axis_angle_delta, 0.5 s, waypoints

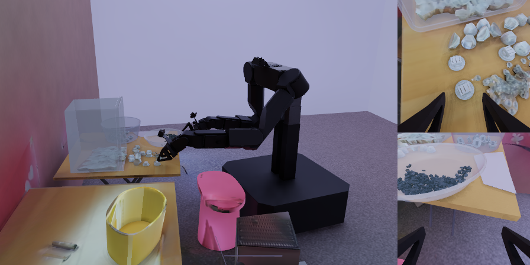R 439 -231 1, 93 -2 -37, -2 -100 0, 99. L 683 141 42, 63 -41 -66, -53 -85 1, 49. Camera 1066 1754 772, -32 -88 -34, -94 34 0

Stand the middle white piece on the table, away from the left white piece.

left position: 1.7 -1.5 -2.9; rotation: 0.59 0.06 -0.80 2.1; gripper: 5.0
